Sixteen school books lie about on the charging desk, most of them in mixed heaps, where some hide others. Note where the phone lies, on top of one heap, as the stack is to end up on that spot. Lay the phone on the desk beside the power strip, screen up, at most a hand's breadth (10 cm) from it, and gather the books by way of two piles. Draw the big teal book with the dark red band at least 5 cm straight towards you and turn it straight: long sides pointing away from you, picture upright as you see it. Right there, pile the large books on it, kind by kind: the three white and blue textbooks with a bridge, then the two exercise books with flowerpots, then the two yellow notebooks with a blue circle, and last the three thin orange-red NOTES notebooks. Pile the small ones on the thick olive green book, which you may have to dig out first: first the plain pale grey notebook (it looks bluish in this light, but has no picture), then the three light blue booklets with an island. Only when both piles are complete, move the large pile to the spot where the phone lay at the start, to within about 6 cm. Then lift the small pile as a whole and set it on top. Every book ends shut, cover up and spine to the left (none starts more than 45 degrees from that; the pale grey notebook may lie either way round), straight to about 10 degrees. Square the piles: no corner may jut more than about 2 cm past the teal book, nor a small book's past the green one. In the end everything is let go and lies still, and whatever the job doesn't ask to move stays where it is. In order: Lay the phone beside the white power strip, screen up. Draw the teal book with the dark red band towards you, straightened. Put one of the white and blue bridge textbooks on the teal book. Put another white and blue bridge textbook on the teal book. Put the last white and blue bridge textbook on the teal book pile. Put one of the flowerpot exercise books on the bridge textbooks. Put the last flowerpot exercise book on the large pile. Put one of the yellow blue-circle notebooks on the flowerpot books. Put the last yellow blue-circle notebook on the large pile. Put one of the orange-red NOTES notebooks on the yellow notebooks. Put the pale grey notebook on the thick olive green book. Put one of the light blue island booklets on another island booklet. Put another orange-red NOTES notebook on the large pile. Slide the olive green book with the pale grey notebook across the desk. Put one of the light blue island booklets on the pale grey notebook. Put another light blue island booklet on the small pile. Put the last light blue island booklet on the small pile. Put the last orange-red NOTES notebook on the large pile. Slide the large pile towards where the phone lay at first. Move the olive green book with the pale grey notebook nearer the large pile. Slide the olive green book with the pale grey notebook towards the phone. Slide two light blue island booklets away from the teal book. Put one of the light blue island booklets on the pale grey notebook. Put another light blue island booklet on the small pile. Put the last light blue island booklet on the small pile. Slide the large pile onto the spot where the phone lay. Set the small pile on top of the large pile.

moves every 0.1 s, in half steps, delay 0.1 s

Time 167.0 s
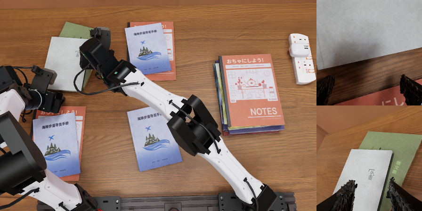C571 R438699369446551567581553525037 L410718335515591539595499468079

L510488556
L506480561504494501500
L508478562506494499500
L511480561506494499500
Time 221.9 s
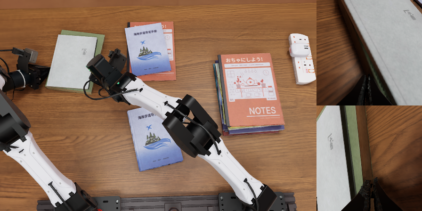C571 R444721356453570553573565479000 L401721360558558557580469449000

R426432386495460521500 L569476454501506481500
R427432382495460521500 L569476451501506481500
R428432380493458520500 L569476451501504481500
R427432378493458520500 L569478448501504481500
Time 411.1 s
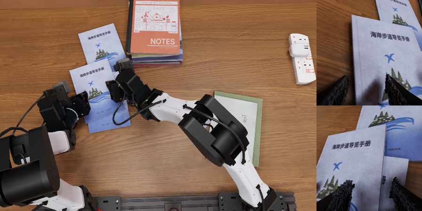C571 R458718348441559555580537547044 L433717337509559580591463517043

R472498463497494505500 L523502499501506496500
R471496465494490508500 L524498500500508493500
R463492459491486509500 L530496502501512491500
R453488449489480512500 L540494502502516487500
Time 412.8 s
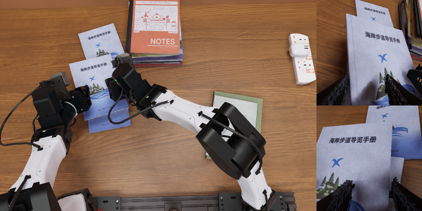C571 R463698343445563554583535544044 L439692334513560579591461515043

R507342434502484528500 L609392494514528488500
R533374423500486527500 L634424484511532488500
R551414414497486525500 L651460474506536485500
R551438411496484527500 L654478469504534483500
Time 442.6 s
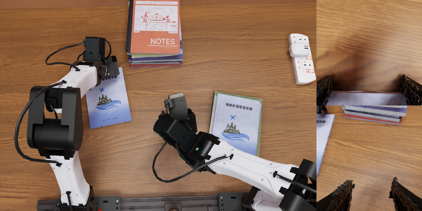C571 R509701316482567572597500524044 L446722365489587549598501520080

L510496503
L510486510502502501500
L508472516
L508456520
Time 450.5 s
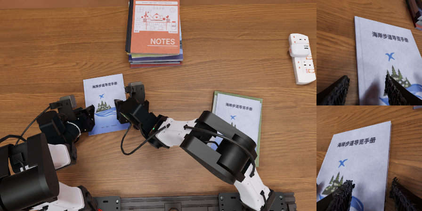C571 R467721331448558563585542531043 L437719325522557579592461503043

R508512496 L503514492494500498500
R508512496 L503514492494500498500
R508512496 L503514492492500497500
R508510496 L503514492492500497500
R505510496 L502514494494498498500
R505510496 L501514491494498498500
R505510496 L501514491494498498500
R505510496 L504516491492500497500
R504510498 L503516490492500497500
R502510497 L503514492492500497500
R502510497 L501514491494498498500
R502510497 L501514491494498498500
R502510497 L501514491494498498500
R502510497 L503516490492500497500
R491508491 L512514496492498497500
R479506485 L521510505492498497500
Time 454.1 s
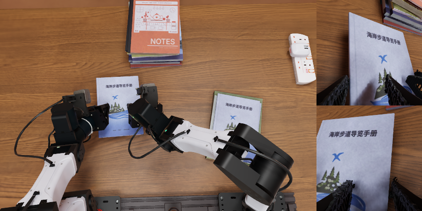C571 R484712322458568559590536523043 L459704321532562572591458496043

R530382472511488540500 L650440488510526483500
R529382476512488538500 L647438489510524483500
R529384479514488539500 L648436492511522481500
R532386483515486538500 L651430494511520481500
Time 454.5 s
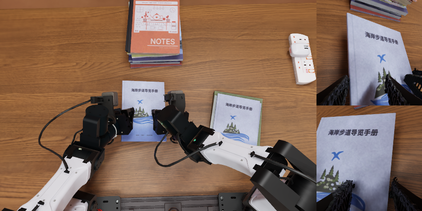C571 R507710316462569561592537515043 L481702317539563567590458487043

R534392483515484535500 L654434494509520480500
R534394483516484533500 L653432491508520479500
R533396484519482533500 L653430491509520477500
R535400485521482532500 L655428489509520477500
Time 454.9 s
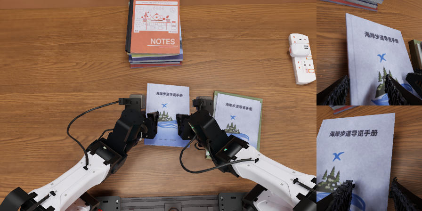C571 R527708311465570562592539508043 L501701314544563564589458481043

R536404487521482529500 L656430488508520479500
R540406489521480529500 L657430486506520477500
R534406490524478529500 L651428484506518477500
R529410491525474527500 L645430482503518478500
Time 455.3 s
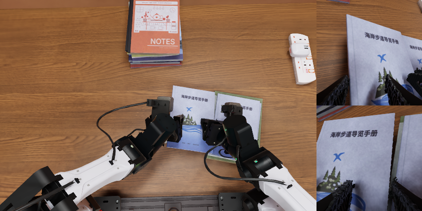C571 R543706307469570564591541500043 L518699312547563562587458475043

R519412494527472524500 L633434481503518478500
R512412496530470524500 L628434482503518478500
R507410500534468521500 L621436481503520478500
R507408505536468518500 L620436479503520478500
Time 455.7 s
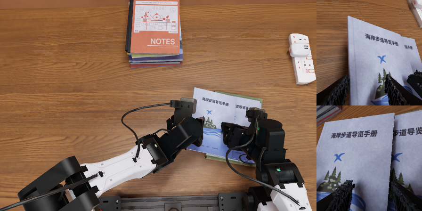C571 R559705303470571564589545492043 L533698310550562560586458471043

R507406510537468517500 L619438477502520480500
R510402517541468514500 L619438474502520480500
R514412522545470512500 L621450475502520477500
R517428524546470508500 L619462474502522477500
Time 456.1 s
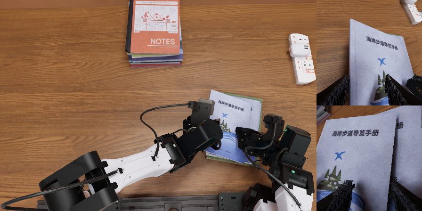C571 R569706300472570566587547488043 L545698309552562559586459469043

R503452527544470507500 L601490476501520478500
R489472529543468506500 L583506476499518480500
R473478528540468506500 L566506476498518482500
R467480523533472509500 L557502472497518483500
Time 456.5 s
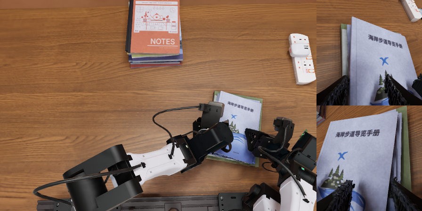C571 R574710300472567568589546492043 L549706309551562560586460468043

R464474523530474509500 L555488468497520480500
R463478518524478512500 L554486465497522480500
R476482513517484507500 L540486474498516486500
R489484512512490501500 L525492481497510493500
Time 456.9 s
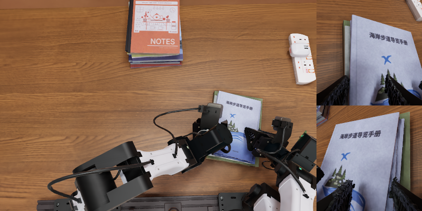C571 R574711302471563572590544498043 L549708310550561562586460469043

R502486511508494496500 L512496489500506497500
R514490512507498490500 L498500499503502500500
R529480518512498486500 L490496500
R544470521516498484500 L483490503
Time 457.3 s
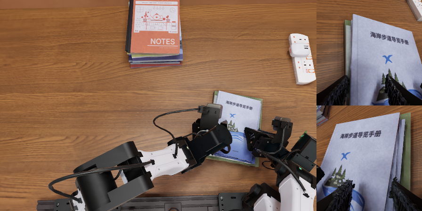C571 R574711302469562572589545500043 L547710309549562561587462470043

R557446533525498476500 L491462509504504491500
R573424546531500463500 L501430516509504484500
R570386557539498459500 L512392518512504479500
R565350568546494456500 L520362524516502474500
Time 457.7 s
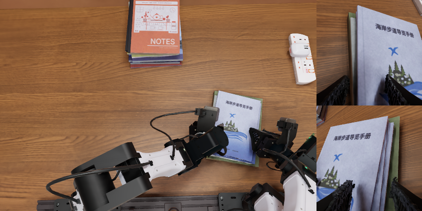C571 R581707304476561575593538499043 L547706308551560561586459468043

R520376524519494484500 L503378517508502489500
R475414477488494514500 L490402510500502503500
R478438482493496510500 L496418512
R509434519514496490500 L511424520507502490500
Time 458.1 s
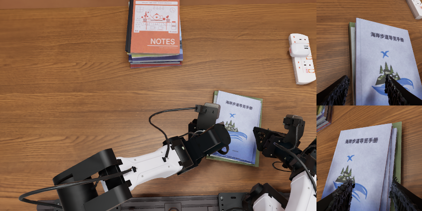C571 R576702298468568566588548494043 L544700307548565559588464469043

R523436533524496483500 L514434522509502487500
R521440532524496483500 L512438521509502487500
R520442531522496483500 L512438521509502487500
R520442531522496483500 L512438521509502487500
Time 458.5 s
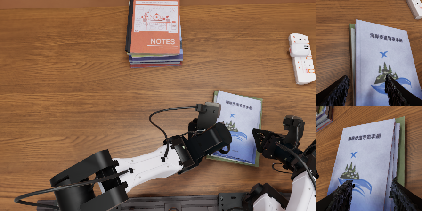C571 R577700299469567568588546495043 L544699307548565559588463469043

R516452526519496487500 L512446518508502489500
R510470517513496492500 L507466510505502493500
R501484508508496496500 L504488505
R501490506
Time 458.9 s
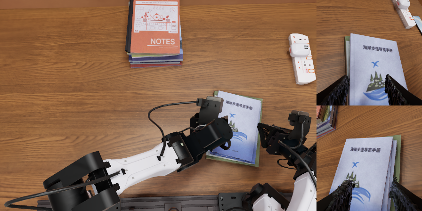C571 R579694302472564572591541499043 L545692310551561561586461467043

R500496503
hold
hold
hold
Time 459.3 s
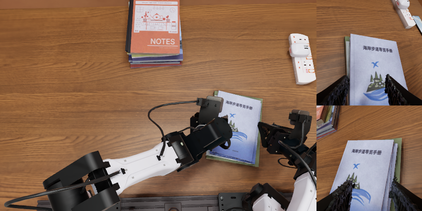C571 R579694302472563572591541500043 L545692310551561561586461467043

hold
R493500520500500500463 L477502508500498500463
R485500538499500502463 L454502517500500500463
R473508559495502504485 L417506524502498501485
R468516570491504506500 L389520525500496507500
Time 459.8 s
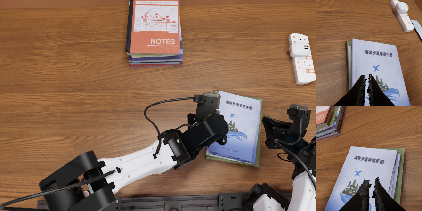C571 R576691311469558575593536510003 L537689315551558563585458469002

R460526584488506506500 L367532529497496510500
R456530594487508505500 L356534531499498512500
R449530596488510504500 L350532532499498512500
R445530596490510500500 L353532528499500512500
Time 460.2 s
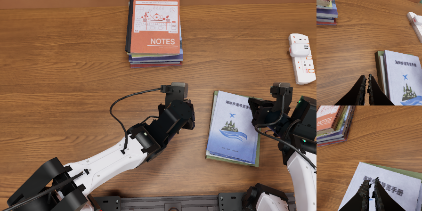C571 R566693326464558573592537515003 L515690323545558568589461475002

R440532592491510499500 L359532533497502510500
R437536590492508497500 L363536535497504510500
R435536589493508495500 L374542546497506510500
R433536588495506494500 L386546554497508510500
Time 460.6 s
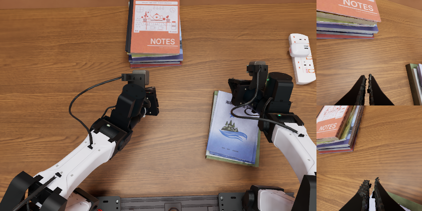C571 R551697345461558571591536520003 L486691336537557573592465482002

R434536590496506492500 L402554570496510509500
R434538593497506493500 L411560584494508508500
R439544597499504492500 L427550603498508506500
R444550597499502492500 L436546611501506506500
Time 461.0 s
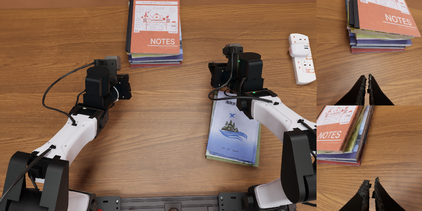C571 R539700359460559570591534524003 L470697350532560574593468485002

R454556597497504493500 L458558615499506504500
R459560596499504494500 L476568618498506503500
R470558581498506496500 L499570602496506502500
R476556569496506495500 L512568587496506499500
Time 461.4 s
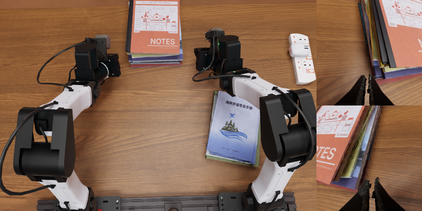C571 R530708376459558570591532527003 L463705371531559574594470484002

R484548550495508497500 L516558560496504499500
R490542539495508497500 L518552544496504499500
R497536518495508497500 L517542522494504498500
R502532504493508495500 L515534506494504498500
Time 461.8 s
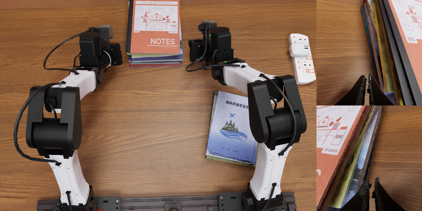C571 R527711384459557571591532527003 L463709382531558575594470484002

R504528498492506497500 L515530496493504500500
R502526497492506497500 L516532492493504500500
R502528497492506497500 L516532492493504500500
R505530493492506497500 L514534490493504500500
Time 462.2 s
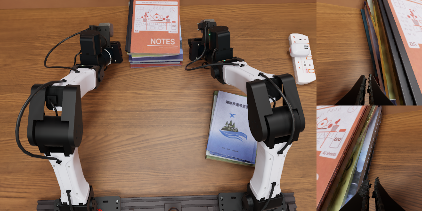C571 R527712384460558571591531526003 L463710382531559575594470484002

R503526495494506498500 L511530491493502500500
R503516495497504498500 L507518493
R502510497 L506510495
R502506497 L508506496
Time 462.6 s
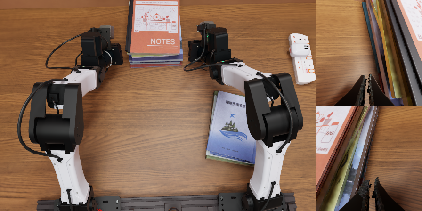C571 R528714384462559571592531524003 L463712382531560574594470484002

R501506496 L506506495
R501506496 L505504496
R501506496 L501504496
R501506496 L500504497
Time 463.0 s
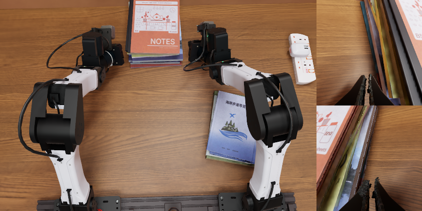C571 R528714384462560571592531523003 L464712381532560573594470484002

R501506496 L500504497
R501506496 L500504497
R501506496 L500504497
R500504497 L500504497
L500504497
L500504497
L500504497
L500504497
R494516498499500502496 L507518497498502496496
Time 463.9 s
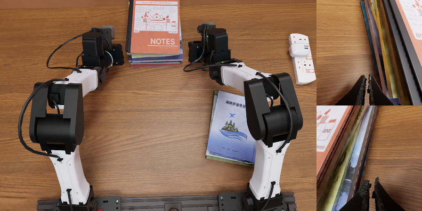C571 R528715384462560571592531523002 L464712381532560573594470484001

R486530495 L515534496499504492500
R482540495 L520542497497506490500
R482538495498500503500 L522540493498506489500
R488524499 L520524497499504492500
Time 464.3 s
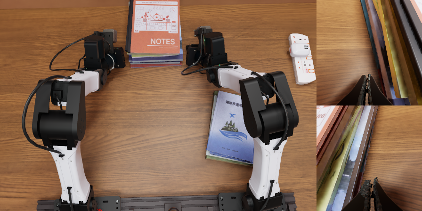C571 R525721382461561569592531524000 L466719381535560571593467482000

R493514503 L516514499500502493500
R497508505 L509508501
R498508503 L505506503
R499508504 L502508501
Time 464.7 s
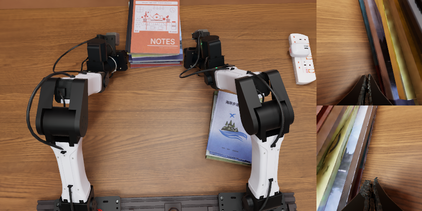C571 R524723382461560569592532524000 L468721381538560571592465480000

R500508503 L500512500
R500512503 L500514500
R502516501 L500518497
R503516500 L500518497
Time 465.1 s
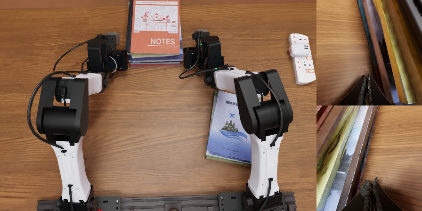C571 R524723383460559570591532525000 L468721381538558572591465480000

R501516498 L498518496
R502516497 L499518494
R502516497 L499518494
R502516497 L499518494
R502516497 L499518494
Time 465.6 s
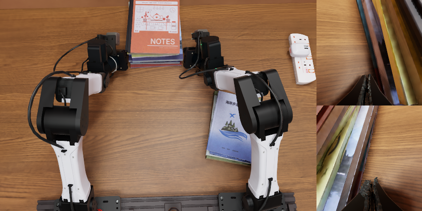C571 R524723383460559571591532525000 L468721381538558572591465479000

R502516497 L497518493
R502514497 L497518493
R503514495 L497516493
R502514497 L497516493
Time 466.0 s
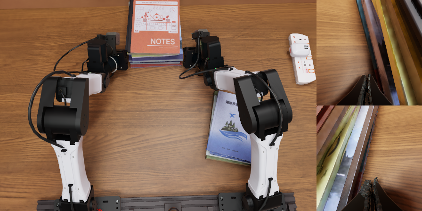C571 R524723384461558571591533524000 L469721382538557573591464480000

R502514497 L497516493
R502514497 L497516493
R502514497 L497516493
R502512497 L497514493
R503514495 L497516493
R502514497 L497516493
R502514497 L497514493
R502512497 L497514493
R503512495 L497514493
R495522489494502498500 L506524487492498504500
R488530482489502495500 L513532482489498505500
R472534473487496498500 L529534476487504501500
R460534467486490502500 L545536471487510498500
R440530457486480510500 L564532462484518491500
R422526447484472516500 L581528454484526484500
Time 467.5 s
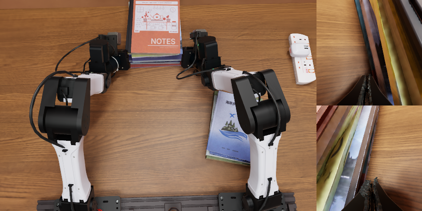C571 R521723383461558571592532524000 L471721381539557572591464479000

R402522434479460522500 L602524442483536478500
R378516416478448528500 L626520430482548470500
R357518397473438535500 L646522412477558464500
R340518377470430540500 L665522394474566457500
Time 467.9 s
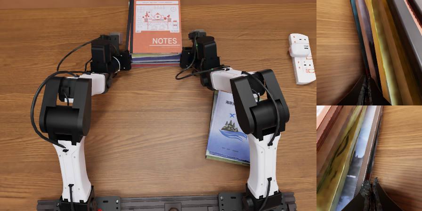C571 R521723383459558570591535524000 L472721381541557572590462479000

R339524367468430539500 L667526385471566458500
R339530357463430538500 L666532375470566459500
R341526351465430536500 L665524374472566460500
R340518348467430536500 L664518371473566462500
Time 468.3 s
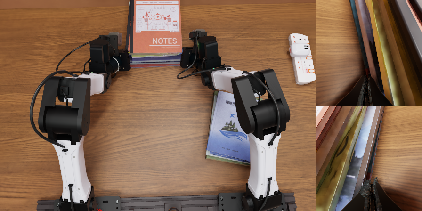C571 R521723383457558569590536525000 L472721381543556571589460478000

R340512345467428536500 L663514366475566463500
R339508343467428536500 L663510366475564463500
R339506343467428536500 L662510367477564464500
R339506343469428534500 L660508371475564465500
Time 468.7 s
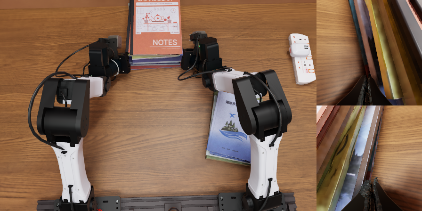C571 R521723380456559568589537525000 L472721377544556570588459478000

R339506343470430535500 L659508372475564465500
R339504343470430535500 L658508374477562467500
R339504343469430534500 L656508373478562465500
R339504343469430534500 L656508373477562467500
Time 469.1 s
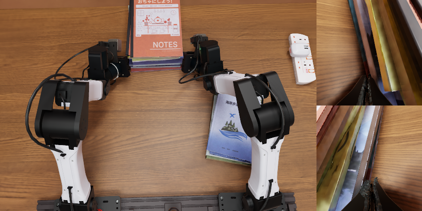C571 R521723377456559567589538525000 L472721373545556569588458477000

R339504343470428535500 L655506374477560467500
R339502343470428535500 L653506373479560468500
R339502343470428535500 L652506375479560468500
R339502340469428534500 L651506376479560468500
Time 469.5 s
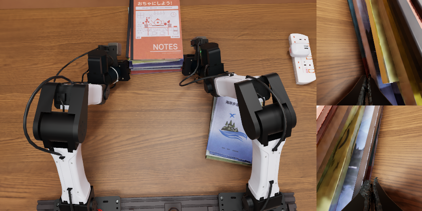C571 R521723374456560566589538525000 L472721370545556569588457478000

R339502340470428535500 L650506378479560468500
R339500340469428537500 L650504378479560468500
R340500338469428537500 L648504377479560468500
R340500338467428536500 L648504377479560468500
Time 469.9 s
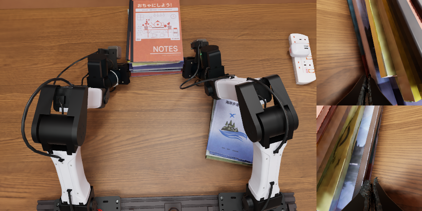C571 R522723371455561565589538525000 L472721367545557569588457478000

R340500338467428536500 L646504376479560468500
R340498338469428537500 L645502377479560468500
R340498338469428537500 L645502377479560468500
R341498336468428539500 L645502377479558468500
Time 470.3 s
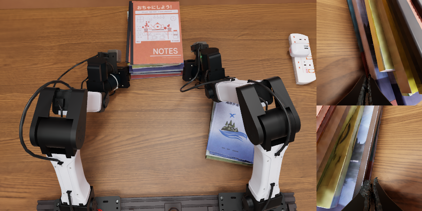C571 R522723368455562564589538525000 L472721363545557568588457478000

R343496338468428539500 L644502379480558466500
R343496338468428539500 L644502379480558466500
R343496338468428539500 L643502381479560468500
R341496336468428539500 L643500378479560468500
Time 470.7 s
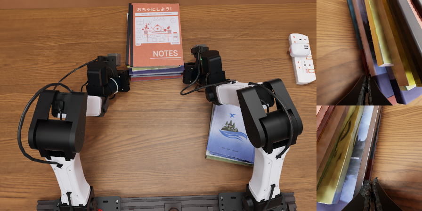C571 R522723365455563563589538525000 L473721359545557568587457478000

R342496335468428539500 L643500378479560468500
R344494336468428539500 L640500378479560468500
R344494336467428540500 L640498378481560467500
R344494336467428540500 L640498378481560467500
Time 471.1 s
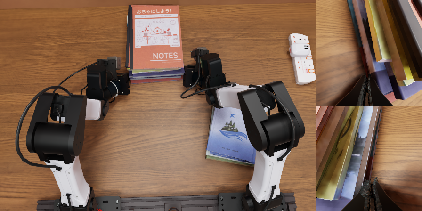C571 R522723362455564563589538525000 L473721356545558568588457479000

R344492336467428540500 L639498380480560466500
R345492334467426540500 L639498380480560466500
R345492334467426540500 L639498380480558466500
R345490334467426540500 L637496379480558466500
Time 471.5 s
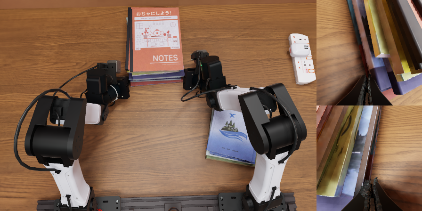C571 R522723359455565561589538525000 L473721353545558568588457479000

R345490334467426540500 L636496380480560466500
R345490334468426541500 L636496380480560466500
R346490333467426543500 L636496380480560466500
R346488333466426542500 L636496380480560466500
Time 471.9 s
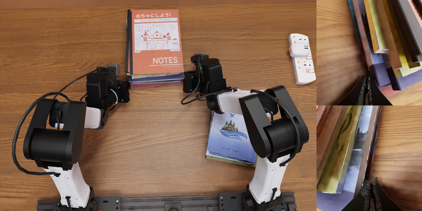C571 R521723357455565561589538525000 L473721350545558568588457480000

R346488333466426542500 L635494382480560466500
R346488333466426542500 L635494382480560466500
R347488331464426543500 L633494381480560466500
R347486331466426545500 L633494381481560465500
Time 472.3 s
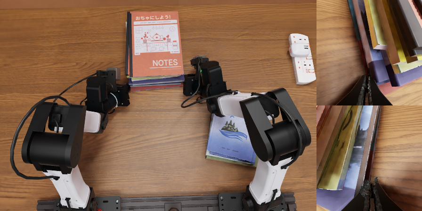C571 R521723353455567560589538525000 L473721346544559568588457480000

R347486331466426545500 L633494381481560465500
R350486331464426543500 L632492383481560465500
R350486331464426543500 L632492383480562466500
R350484331463426545500 L632492383481562465500
